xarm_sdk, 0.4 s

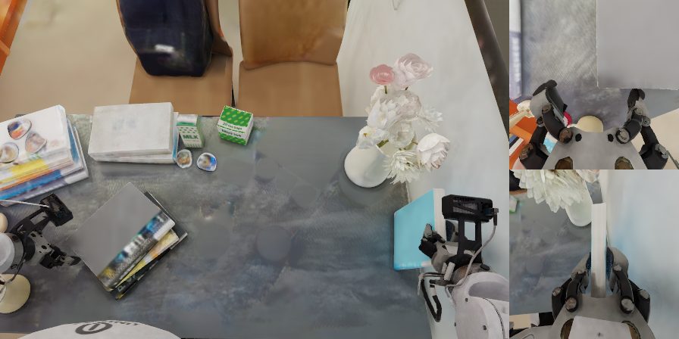R 295 -520 210, 71 -9 -70, -12 -99 1, 25. L 289 319 60, 28 -15 -95, -66 -75 -8, 113. Camera 161 -176 871, 37 2 -93, 1 -100 -2
right.set_servo_cartesian([295.0, -520.0, 210.1, 179.5, -45.5, -6.5])
right.set_gripper_position(178)
left.set_servo_cartesian([289.2, 319.0, 59.9, -175.2, -17.7, -42.9])
left.set_gripper_position(801)

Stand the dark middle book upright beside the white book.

right.set_servo_cartesian([299.8, -519.3, 216.8, 180.2, -47.2, -7.3])
right.set_gripper_position(265)
left.set_servo_cartesian([322.9, 290.8, 60.2, -175.1, -18.1, -42.8])
left.set_gripper_position(797)
